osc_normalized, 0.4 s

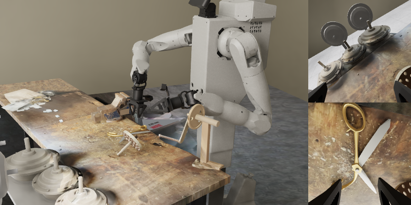R 469 -83 114, 13 6 -99, -39 92 1, 49. L 490 219 253, 98 -8 -18, -16 -87 -47, 89. Camera 1035 1682 861, -34 -88 -34, -93 36 0

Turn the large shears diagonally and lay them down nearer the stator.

[0.003, 0.004, 0.019, 0.000, 0.000, 0.000, -0.12, 0.000, 0.000, 0.000, 0.000, 0.000, 0.000, -0.98]
